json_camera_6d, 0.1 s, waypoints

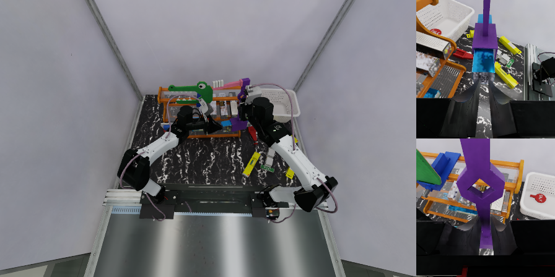R 154 -147 785, -28 -65 71, 96 -24 16, 16. L 60 -62 847, 97 -13 21, 24 71 -67, 15. Camera 975, -1 -49 -87
{"right": {"position": [0.154, -0.147, 0.785], "rotation": [-0.065, -0.722, -0.689, 0.957, -0.240, 0.162], "gripper": 0.016}, "left": {"position": [0.060, -0.062, 0.847], "rotation": [0.062, -0.696, -0.715, 0.242, 0.706, -0.666], "gripper": 0.015}}

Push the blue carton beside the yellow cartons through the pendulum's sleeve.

{"right": {"position": [0.150, -0.143, 0.789], "rotation": [-0.057, -0.730, -0.681, 0.951, -0.247, 0.186], "gripper": 0.000}, "left": {"position": [0.075, -0.062, 0.852], "rotation": [0.057, -0.713, -0.699, 0.229, 0.691, -0.686], "gripper": 0.014}}
